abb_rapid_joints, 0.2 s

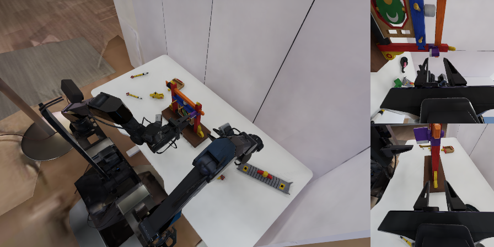R joints -3 141 -99 49 73 -89, 424 -193 150, 6 95 -30, 100 -6 -1, 36. L joints -67 144 -84 -62 69 -90, 358 -99 210, 100 3 0, 0 2 100, 39. Camera 30 -471 900, 37 43 -82, 76 -65 0
T_ROB_R: MoveAbsJ [-3.0,140.7,-99.4,48.7,72.8,-89.2], vmax, fine, tool0;
T_ROB_R: g_MoveTo 35.7;
T_ROB_L: MoveAbsJ [-66.7,143.7,-84.3,-61.9,69.4,-89.7], vmax, fine, tool0;
T_ROB_L: g_MoveTo 38.6;

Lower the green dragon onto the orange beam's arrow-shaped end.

T_ROB_R: MoveAbsJ [-7.9,134.7,-86.7,35.6,71.3,-80.7], vmax, fine, tool0;
T_ROB_R: g_MoveTo 35.8;
T_ROB_L: g_MoveTo 39.4;
